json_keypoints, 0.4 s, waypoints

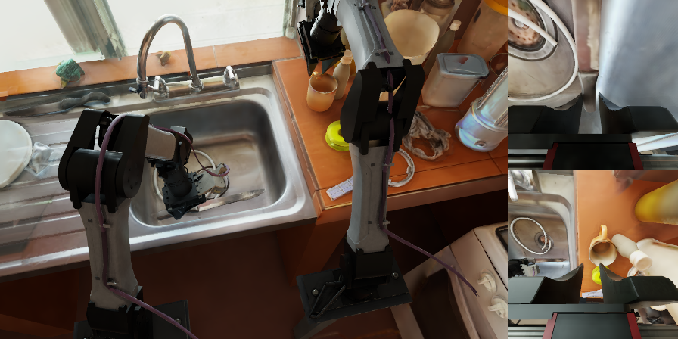R 480 -264 336, 37 3 -93, 8 -100 0, 33. L 295 136 71, -14 -11 -98, -99 -8 15, 31. Camera -116 13 907, 51 -11 -85, -20 -98 0
{"right": {"points": [435.4, -267.0, 447.1, 478.3, -237.3, 335.8, 482.5, -289.9, 335.9]}, "left": {"points": [312.1, 149.6, 189.2, 270.3, 134.1, 74.9, 320.6, 138.4, 67.3]}}

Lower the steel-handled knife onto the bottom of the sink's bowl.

{"right": {"points": [443.9, -263.1, 401.3, 477.8, -231.4, 287.4, 484.5, -284.9, 287.3]}, "left": {"points": [316.8, 146.8, 161.2, 279.2, 129.1, 47.2, 314.9, 127.8, 41.4]}}
